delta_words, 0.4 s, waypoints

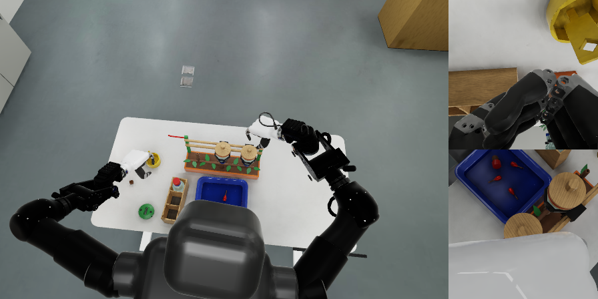R 126 910 475, -32 91 -25, -64 -1 77, 35, tips -37 130 190, -36 186 197, -41 131 146, -61 134 136, -82 139 129. L -287 1066 437, 60 80 -7, 20 -6 98, 33, tips 52 109 186, 56 178 197, 56 125 144, 76 130 135, 97 134 126. Camera 1180, 1 90 44, 100 -2 0

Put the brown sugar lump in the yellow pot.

R right 0 open 6t500501500i500500500 L left 139 down 77 near 31 tipnear 3 ccw 24 tipright 5 close 2t500501500
